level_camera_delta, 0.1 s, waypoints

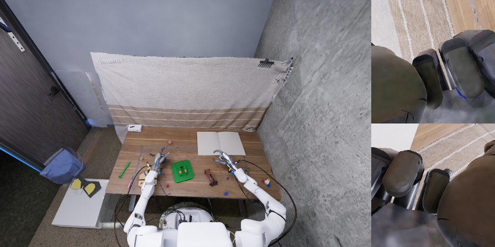R 264 1158 664, -95 23 23, -25 -9 -96, 56, tips -18 -134 239, -18 -198 239, 4 -138 136, 28 -137 128, 36 -151 114. L -135 1151 705, 90 -16 41, -28 49 82, 95, tips -67 117 222, -70 226 219, -24 140 124, -1 144 121, 16 150 113. Camera 1317, 1 74 67, 100 -1 0

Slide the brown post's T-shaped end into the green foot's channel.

R505500491508493483502t500499500
